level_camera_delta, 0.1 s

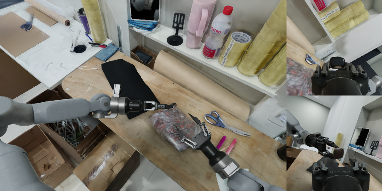R 158 622 306, -58 -4 81, 78 -32 54, 70. L 111 617 367, 100 0 -3, -2 -87 -50, 52. Camera 805, 0 82 57, 100 0 0

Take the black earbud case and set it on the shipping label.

R493499512500500500501 L500500500500500500459
